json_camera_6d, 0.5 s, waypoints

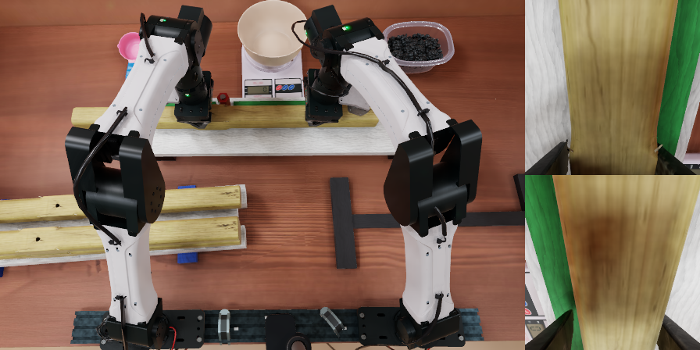R 111 -136 775, -13 29 95, 0 96 -29, 50. L -134 -131 774, 2 33 94, 2 -94 33, 48. Camera 783, -2 -32 -95
{"right": {"position": [0.111, -0.136, 0.775], "rotation": [0.991, 0.040, 0.126, -0.002, 0.958, -0.288], "gripper": 0.050}, "left": {"position": [-0.134, -0.131, 0.774], "rotation": [-1.000, -0.009, 0.019, 0.015, -0.945, 0.327], "gripper": 0.048}}

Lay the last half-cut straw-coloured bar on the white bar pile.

{"right": {"position": [0.110, -0.134, 0.776], "rotation": [0.992, 0.038, 0.118, -0.001, 0.954, -0.300], "gripper": 0.068}, "left": {"position": [-0.134, -0.132, 0.774], "rotation": [-1.000, -0.010, 0.019, 0.016, -0.943, 0.332], "gripper": 0.025}}
